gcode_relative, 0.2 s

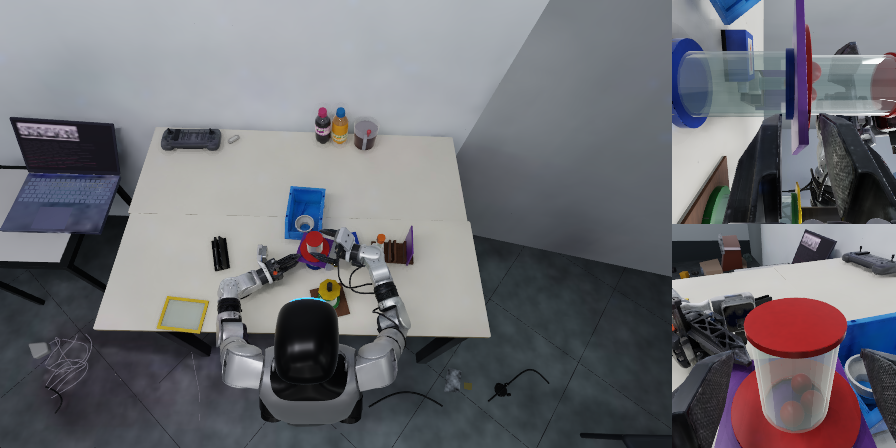R 370 -5 140, 32 94 -13, 95 -32 -2, 74. L 341 58 89, 51 -86 -1, 1 -1 100, 21. Camera -102 -35 1129, 48 -2 -88, 0 -100 2

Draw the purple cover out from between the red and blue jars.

T1 G91 G1 X1.4 Y3.7 Z0.0 A0.0 B0.0 C0.0 S70.7
T2 G91 G1 X0.0 Y0.0 Z0.0 A0.0 B0.0 C0.0 S18.9
